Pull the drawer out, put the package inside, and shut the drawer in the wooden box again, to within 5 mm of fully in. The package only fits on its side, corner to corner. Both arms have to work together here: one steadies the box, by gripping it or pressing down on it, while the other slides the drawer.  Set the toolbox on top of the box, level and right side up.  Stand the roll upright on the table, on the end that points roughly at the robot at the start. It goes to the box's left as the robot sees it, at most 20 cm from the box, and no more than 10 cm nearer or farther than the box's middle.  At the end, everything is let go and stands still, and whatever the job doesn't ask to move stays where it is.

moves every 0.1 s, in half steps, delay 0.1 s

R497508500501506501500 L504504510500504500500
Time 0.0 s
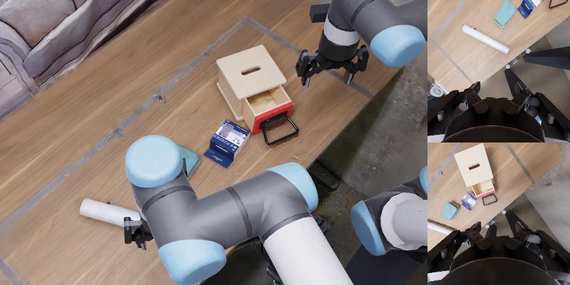C558 R559716426499600501599501511085 L476715333500600499599500513085

R494516500504510502500 L507506520501508499500
R489538499510524505500 L516516548501520499500
R485556498515534505500 L522522566502530496500
R479580497521550508500 L534534598503544495500
R475592496524556508500 L540540614503550492500
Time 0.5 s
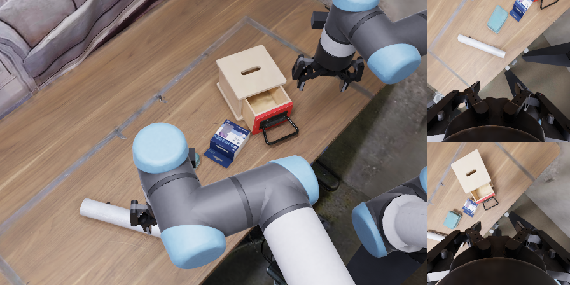C558 R557721426497600507600503499085 L478717340500600500600500503085

R472604495525564510500 L546544630503556492500
R472606495526564511500 L545544632502556493500
R473606497526566511500 L546544633503558495500
R475606496526564511500 L545544632505556493500
R473606494525564510500 L546544633505558493500
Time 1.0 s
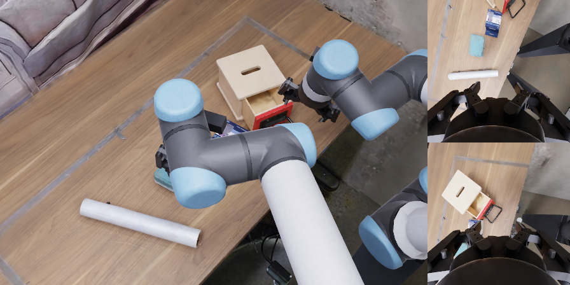C558 R550744427498595531585518451085 L489726371507600502591495458085

R473608494525564510500 L545542632503556492500
R476598494522558510500 L546542633505558493500
R480590496521554508500 L545544632503556492500
R486570494517542507500 L546544633505558493500
R489560494514536504500 L546544633502556493500
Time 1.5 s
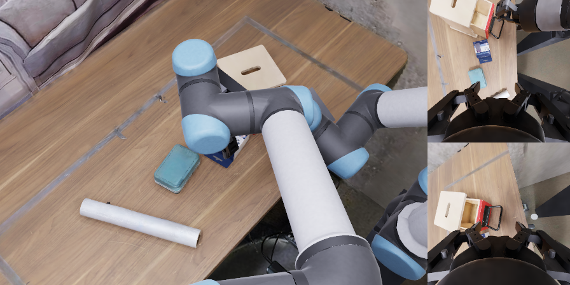C558 R544765426508588547553536423085 L498735401513599501563493423085

R495540494508522503500 L546544633505558493500
R497530497506514500500 L545546632505556493500
R500512497 L546546630505558493500
R500508497 L546544630502556493500
R502502496 L546544630502558493500
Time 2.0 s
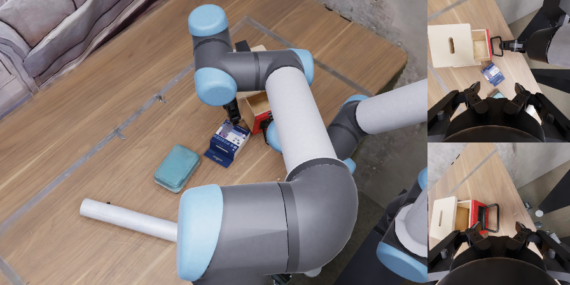C558 R543772426514585551540542419085 L508744431518598498524494403085

L546546630503558492500
L545546629505558493500
L545546629505556493500
L541542616503550495500
L539540604502546493500
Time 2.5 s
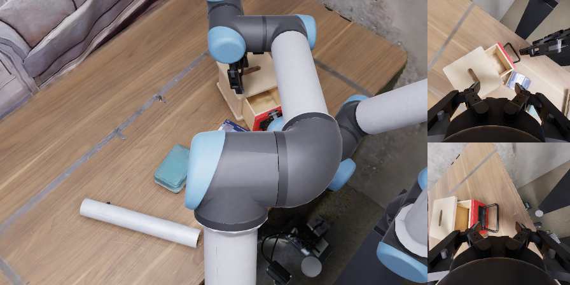C558 R543772426514585551540542419085 L517753461521598493480498402085

L531534580500536494500
L524530567500530497500
L517522541499520499500
L512516529499514499500
L506512510499506499500
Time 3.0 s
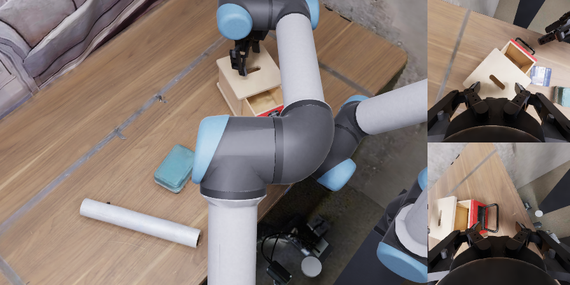C558 R543772426514585551541542419085 L523758477521597490456500410085

L504510504
L503508497
L503504497
L503504497
L503504497
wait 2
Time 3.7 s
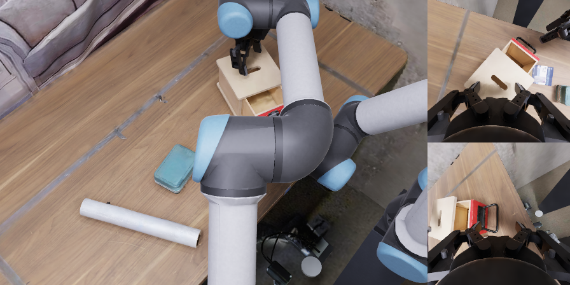C558 R543772426514585551541542419085 L523759478522597489455500411085

hold
hold
R500508506500500500460 L497512500
R502516511500500500460 L497522500
R503526519500500500460 L497528500
R504530520500500500460 L497524500
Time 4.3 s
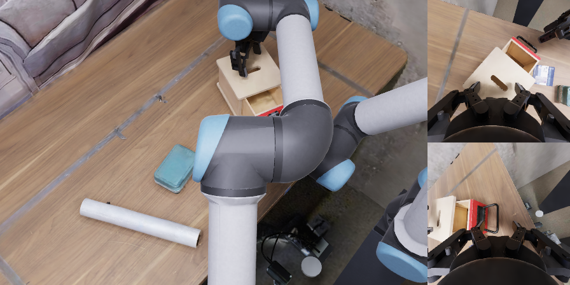C558 R543774427514585551541542419062 L523761478522597489455500411085

R504532523500502500472 L497520500
R504534523500502500484 L497516500
R504534523 L497514500
R506534522 L497512500
R506528519 L497512497
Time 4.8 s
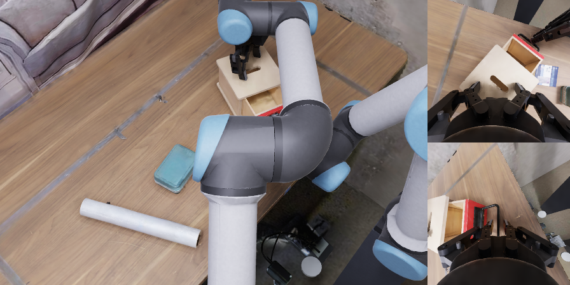C558 R544781431514585551540542419027 L523764478522597489455500411085

R505524517500500503500 L497514497
R502514509500500503473 L497512497
R501508504500500500473 L496514496
R501502501499500499474 L496512496
R500500503500500500488 L496510496
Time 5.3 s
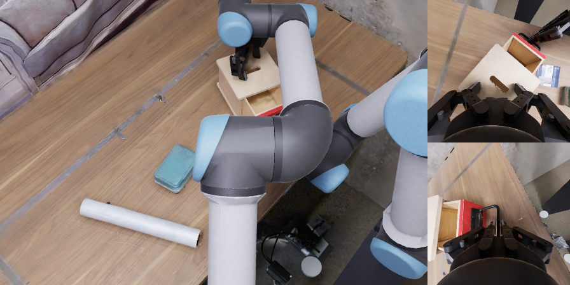C558 R544784433513585551540543419010 L524766478522597489455500411085

R500500503500500500492 L497506497
R500500503500500500492 L496506498
R500500503500500500492 L496506498
L496506498
L496506498
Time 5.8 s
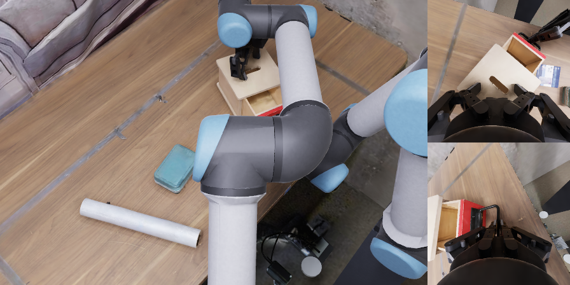C558 R544784434513585551540543419008 L524766478522597489455500411085

L496506498
L496506498
L496506498
R502498493496502498492 L496506498
R504494486492504497492 L496506498
R506492476492504497492 L496506498
R506492471493504498492 L496506498
R508496464 L496506498
R508498461499504499492 L496504498
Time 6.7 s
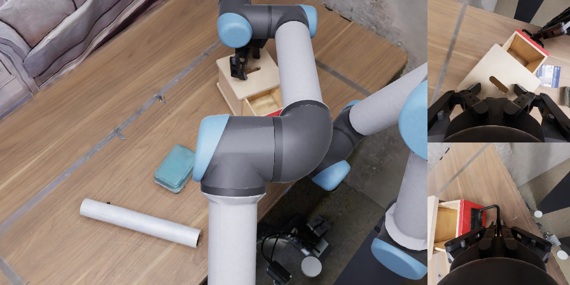C558 R546783429516587547539538416008 L524766478522597489455500411085

R509504462503502500492 L496504498
R509506468504502502492 L496504498
R508510476505500503492 L496504498
R505510482505500503492 L496504498
R503506489 L496504498
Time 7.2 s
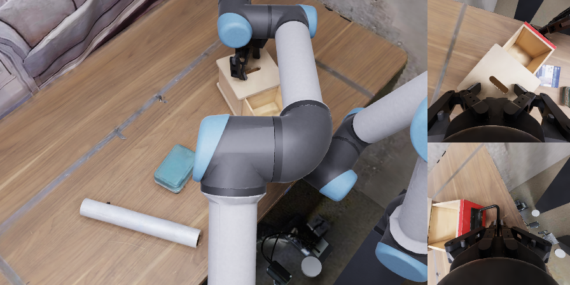C558 R547784423516586548537540416008 L524766478522597489455500411085

R502502493 L496504498
L496504498
L496504498
L496504498
L496504498
L496504498
L496504498
R500500500500500500520 L496504498
R500500500500500500520 L496504498
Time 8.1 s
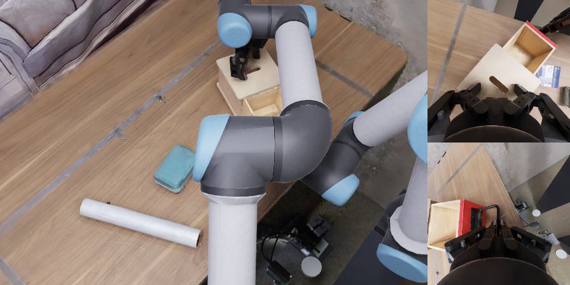C558 R548785422515586549537541417008 L524766478522597489455500411085

R500500500500500500520 L496492498
R500498500500500500511 L496480498
R498488494 L494464490500494500500
R497478487 L491456484500486500500
R493454477501498501500 L484458464502466496500
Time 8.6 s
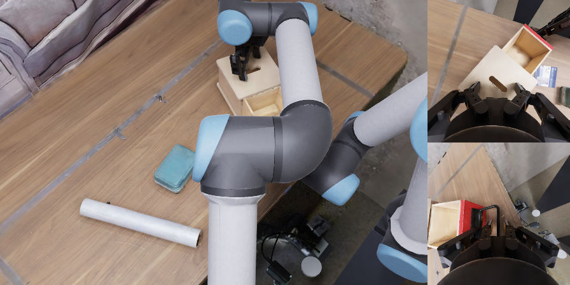C558 R548784421516586549537541417028 L523764477522597488455499411085

R490436471501494504500 L478468448503452495500
R491414481503478513507 L470474427503436492500
R495406494503464521507 L467476420505430493500
R501398507505450530514 L464480414505424490500
R503396513505446533508 L464484414505424490500
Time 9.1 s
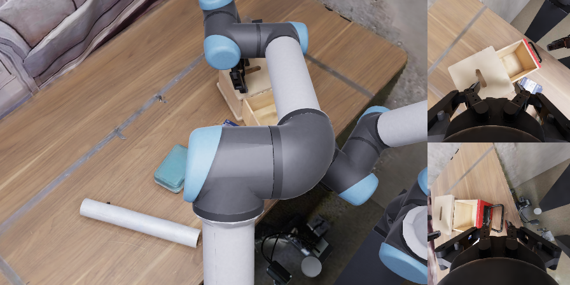C558 R547768417500586552545546424035 L518759463529596501497501400085

R505394514506442534515 L465494416505424490500
R505394514506442534508 L465504416505424490500
R506404513507448532512 L467526417505426490500
R506412513507452529506 L465542419505426490500
R505432509504462523509 L469556429503436492500
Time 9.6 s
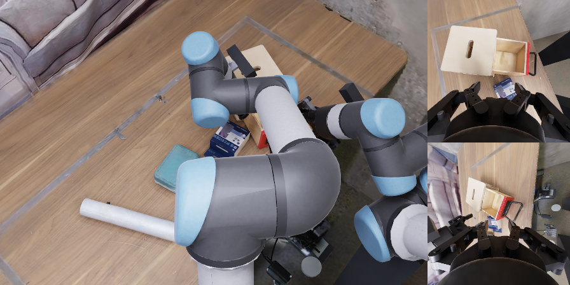C558 R548745419457578546559562449052 L511763444530593521553502415085

R504440507504468520500 L471558437503444495500
R502462506503482513500 L479550455502458496500
R502470506502488509500 L482540462503466497500
R501486504501494504500 L487522477503478497500
R501490504 L490516482501484499500
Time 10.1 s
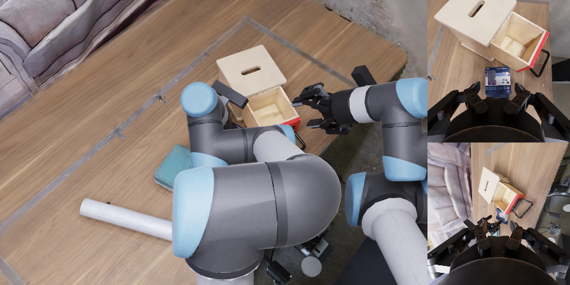C558 R548736420440571537560570462059 L506775431524592532580500440085

R500496503 L492506494500492500500
L495502497
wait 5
L499508501
L499520501
L499534501
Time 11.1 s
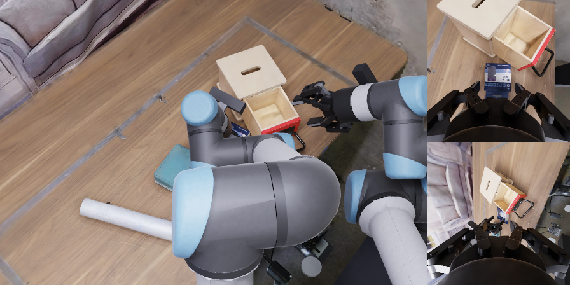C558 R548735421439570537560571463059 L505777430522592533583500445085

L499540499
L499544499
L499546499
L499540499
L499532499
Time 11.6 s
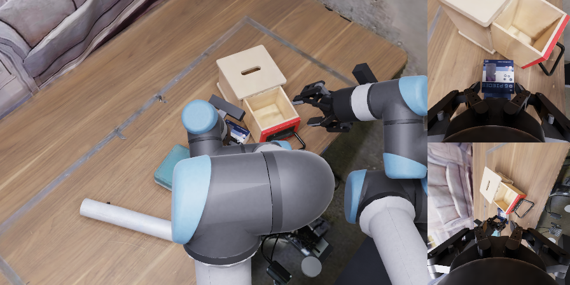C558 R548735421439570537560571463059 L505785430522592534583500445085

L500518497
L499510499
L500504497500500500488
L499502499500500500488
L500498497500500500480
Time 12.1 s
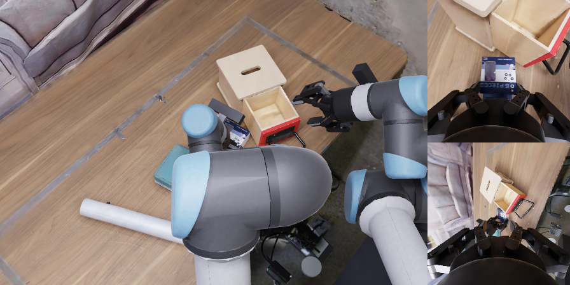C558 R548735421439570537560571463059 L505788430522592534583500445078

L497496497500500500490
L499494496500500500483
L497494497500500500486
L497482497500500500486
L496472498500500500486
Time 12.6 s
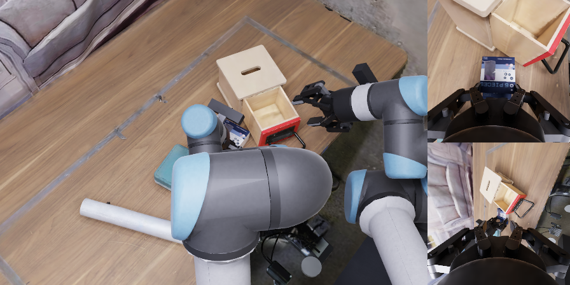C558 R548735421439570537560571463059 L505788429522592534583500445069

L493440498
L490418501
L492394499501500499490
L494390500500500497490
L504398499499500493490
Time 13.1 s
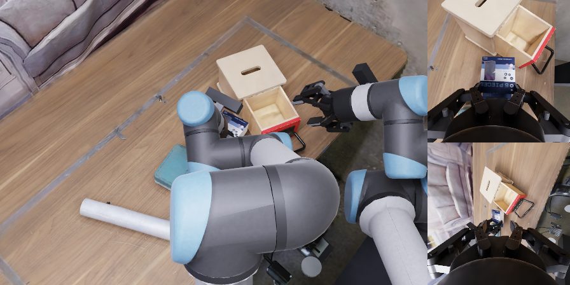C558 R548735421439570537560571463059 L503776429522592533583500445069

L513412499496500490490
L536428495489500478490
L553436493482498468490
L569446490476498457490
L573454489474498456490
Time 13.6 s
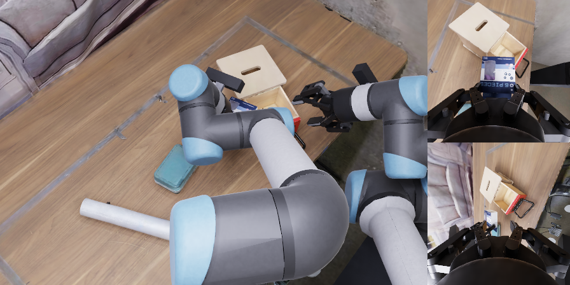C558 R548735421439570537560571463059 L510757427536590525582482446069

L577462488473498454490
L577468488472496453490
L574474487473496454490
L569478490476498457490
L554490492481498466490
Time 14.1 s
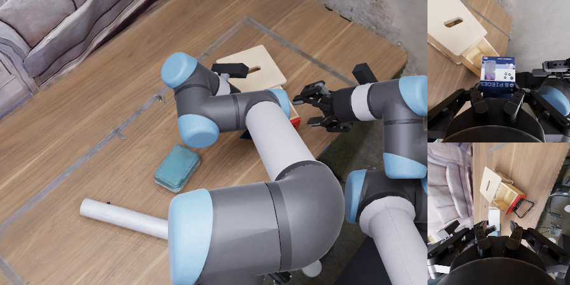C558 R548735421439570537560571463059 L527749424565575508570444456069

L544500496485498474490
L527512497491500484490
L517518498494500490490
L507514499
L506508500
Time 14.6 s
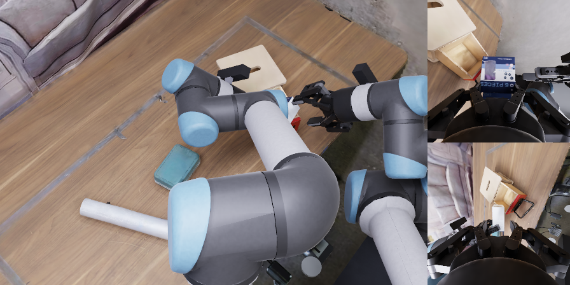C558 R548735421439570537560571463059 L534750422576565502561430462069

hold
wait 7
R494508505
R490516509
R481530514
R476538516
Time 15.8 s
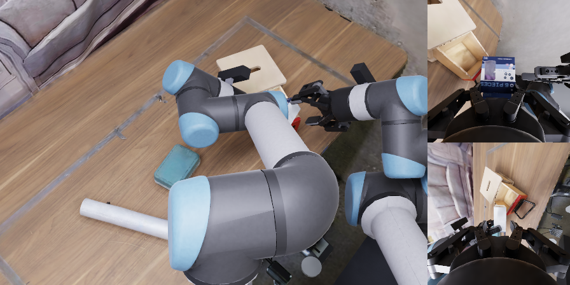C558 R547736422439570538560571464059 L535750423577564502560429463069

R471544515
R471542515
R475534511
R480528507
R490518501499500499474
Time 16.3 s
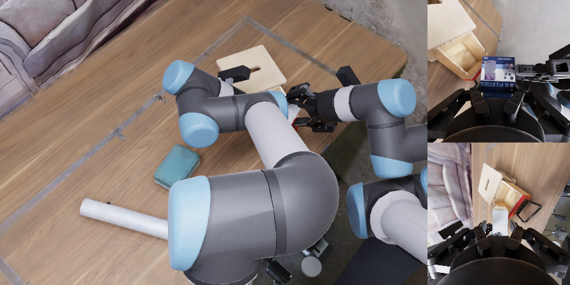C558 R542743426439570538560571464059 L535750423577564502560429463069

R497512497499500499474
R502506496499500499475
R500504494499500499490
R503504497 L503500497
R499506496
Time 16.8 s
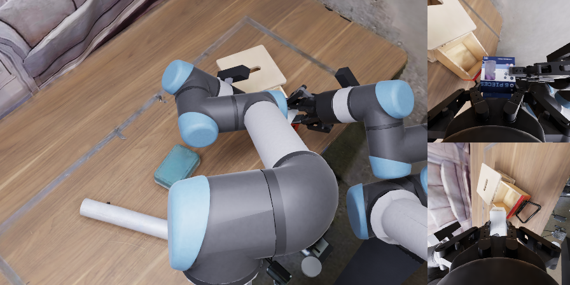C558 R542744426440571538560571463034 L534751423577564502560429463069

R503502497 L506498498
hold
hold
hold
R499502499500498500492 L500496500500500500516
R499502499500498500492 L500496500500500500516
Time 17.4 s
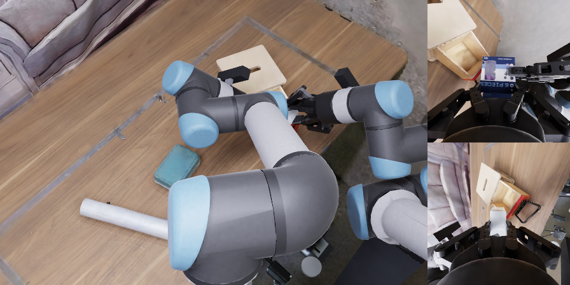C558 R542745426440571538560571463034 L534751423577564502560429463069

R499502499500500500492 L500496500500500500516
R499502499499500501495 L500496500503500500507
L487488498
L478480496
L452460491
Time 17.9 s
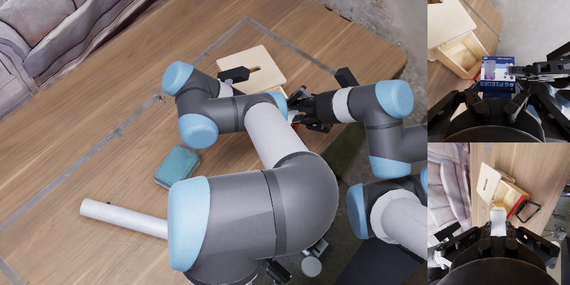C558 R542745426440571537560571463031 L534751422577564502560429463085

L434446489
R500502506498500494490 L420448488494494508500
R498502513495502488490 L421460490489486515500
R494502532486502475490 L423480491479474527500
R491504548479504465490 L424490493474468534500
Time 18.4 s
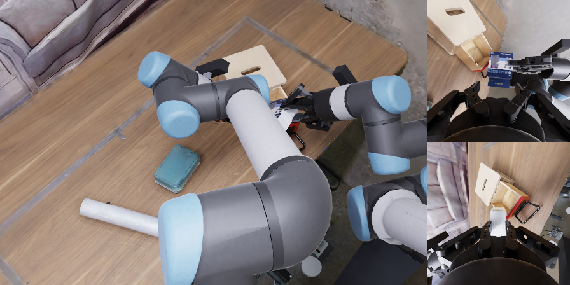C558 R542745428443574536563567461031 L520743420573568502565431470085

R489504563473502454490 L424500493468462539500
R487504567473504452490 L425502491468460539500
R486502569472502450490 L425504491468460539500
R487502567473504449490 L427504493469460541500
R489502557477502456490 L427504493469460541500
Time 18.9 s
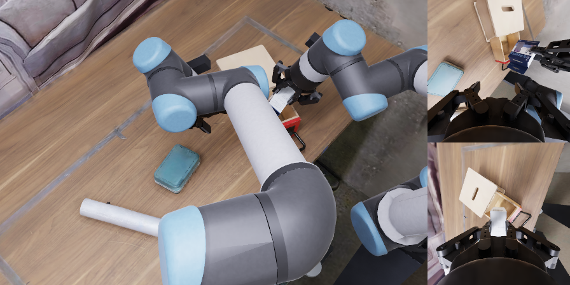C558 R539746442474595520580532449031 L504744418550587500586450508085

R491502548481504463490 L427504493466460540500
R493502531486502478490 L428502491468462539500
R495500521491502484490 L430504493468462539500
R497500508496500493490 L440504492474468534500
R498500504 L448506495477472528500
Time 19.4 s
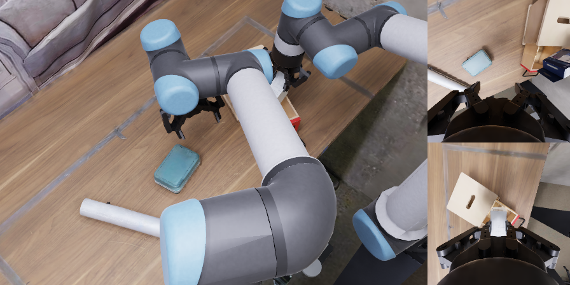C558 R538746450496600508583507445030 L488746415523597488589484543085

L465504496485482519500
L475502498488486513500
L489500499494494505500
L494500500
hold
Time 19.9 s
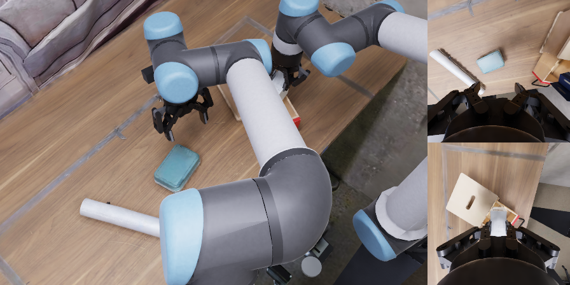C558 R538746451497600508583507445030 L482747415514597479584500555085

hold
R496502498
R493504498500498500490
R493508498
R494510500501496501490
R497514500
R499516499
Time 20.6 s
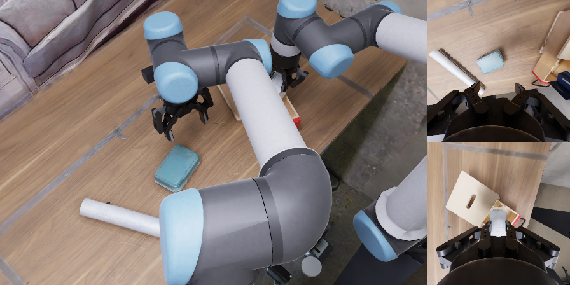C558 R537747451497600508584507446030 L482747415513597479584500555085

R500518500
R500518500
R500518500
R501518499
R501520499
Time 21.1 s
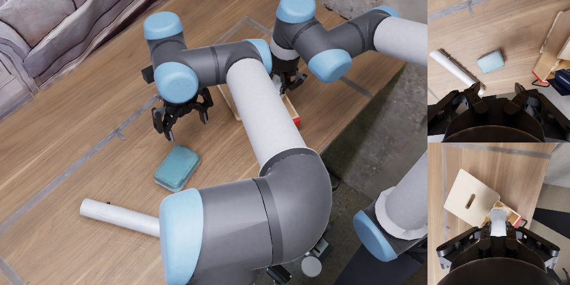C558 R536750451497600509584507447030 L482747415513597479584500555085

R501522499
R501524499
R501524499
R500524500
R500524500
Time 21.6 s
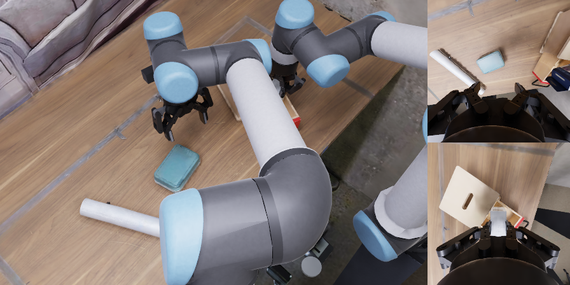C558 R536755451497600509584507447030 L482747415513597480584500555085

R500524500
R501524499
R501524499
R501524499
R501524499
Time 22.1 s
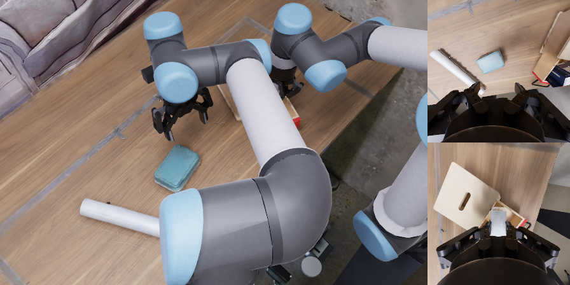C558 R536759451497600509584507447030 L482747415513597480584500555085

R501524499
R501524499
R500526500
R500524500
R501524499
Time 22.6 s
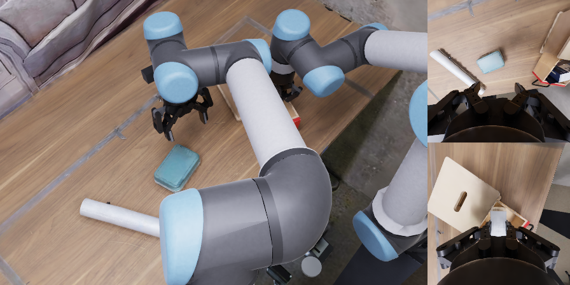C558 R536764452497600509584507447030 L482747415513597480584500555085

R501524499
R501526499
R501524499
R501522499
R501518499
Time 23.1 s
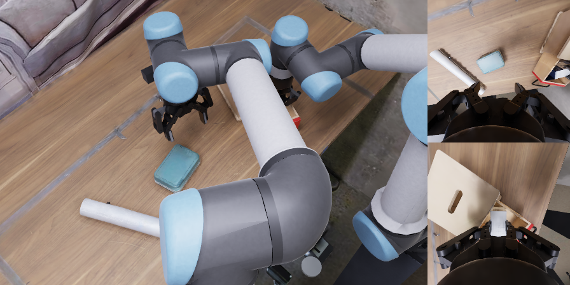C558 R536769452497600509584507447030 L482747415513597480584500555085

R501518499
R501510499
R503508497
R503502497
hold
